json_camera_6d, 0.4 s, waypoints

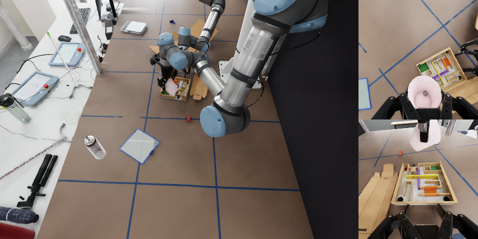R -2 -285 1426, -12 93 33, -98 -17 13, 79. L -67 -205 1237, -1 58 82, 66 -61 44, 75. Camera 1020, -1 -57 -82
{"right": {"position": [-0.002, -0.285, 1.426], "rotation": [-0.177, 0.311, -0.934, -0.976, -0.174, 0.127], "gripper": 0.079}, "left": {"position": [-0.067, -0.205, 1.237], "rotation": [-0.754, -0.541, 0.372, 0.657, -0.610, 0.443], "gripper": 0.075}}

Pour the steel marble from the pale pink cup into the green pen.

{"right": {"position": [-0.002, -0.285, 1.426], "rotation": [-0.179, 0.311, -0.933, -0.976, -0.176, 0.129], "gripper": 0.080}, "left": {"position": [-0.057, -0.208, 1.237], "rotation": [-0.730, -0.559, 0.393, 0.683, -0.601, 0.415], "gripper": 0.035}}
